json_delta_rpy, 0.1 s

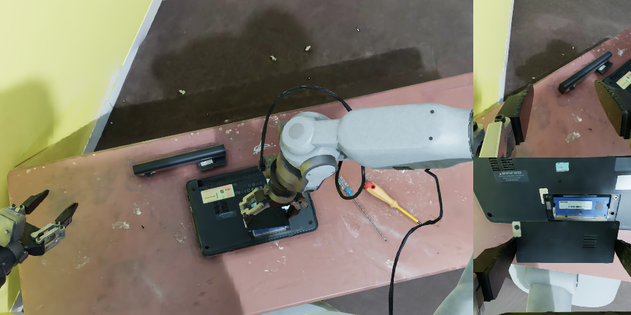R 262 -95 101, -29 22 -93, -3 -97 -22, 89. L 347 274 250, 62 -52 -59, -55 -82 14, 56. Camera 130 -7 1238, 23 -4 -97, -18 -98 0

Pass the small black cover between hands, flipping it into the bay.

{"right": {"position": {"x": -1.5, "y": 0.9, "z": -10.6}, "rotation": {"roll": -3.0, "pitch": 0.0, "yaw": 1.3}, "grip": 0.77}, "left": {"position": {"x": 2.2, "y": 14.4, "z": 4.4}, "rotation": {"roll": 2.3, "pitch": 0.8, "yaw": 2.8}}}
